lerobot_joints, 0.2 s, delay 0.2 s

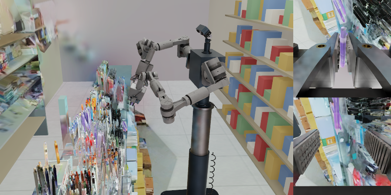R joints -5 95 50 -82 48 121 0, 431 -19 301, 36 -8 -93, 91 -20 37, 60. L joints 24 63 -41 -103 -74 62 -150, 468 83 232, 17 -64 -75, 91 -19 37, 8. Camera 556 1836 912, -10 -93 -34, -99 10 0
{"right_j1.pos": -5.3, "right_j2.pos": 94.6, "right_j3.pos": 49.6, "right_j4.pos": -82.0, "right_j5.pos": 47.9, "right_j6.pos": 121.4, "right_j7.pos": 0.0, "right_grip.pos": 74, "left_j1.pos": 23.8, "left_j2.pos": 63.2, "left_j3.pos": -40.6, "left_j4.pos": -102.7, "left_j5.pos": -74.4, "left_j6.pos": 62.2, "left_j7.pos": -150.3, "left_grip.pos": 10}

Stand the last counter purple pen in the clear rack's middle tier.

{"right_j1.pos": -5.2, "right_j2.pos": 94.3, "right_j3.pos": 49.7, "right_j4.pos": -82.5, "right_j5.pos": 48.2, "right_j6.pos": 121.7, "right_j7.pos": 0.0, "right_grip.pos": 74, "left_j1.pos": 23.8, "left_j2.pos": 62.7, "left_j3.pos": -40.6, "left_j4.pos": -102.8, "left_j5.pos": -74.6, "left_j6.pos": 62.1, "left_j7.pos": -149.1, "left_grip.pos": 2}
